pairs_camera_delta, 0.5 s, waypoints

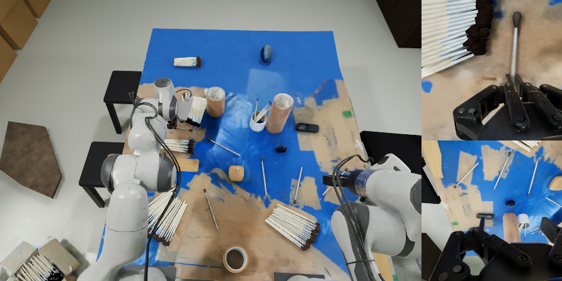R 419 123 799, 4 4 100, -100 -1 4, 88. L -196 -77 1337, 2 49 87, -22 85 -48, 11. Camera 1140, 0 -49 -87

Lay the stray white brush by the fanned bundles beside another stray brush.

L: position x=+2 y=-14 z=-35 rotation rx=-0.3 ry=+0.8 rz=+1.6 grip=-11
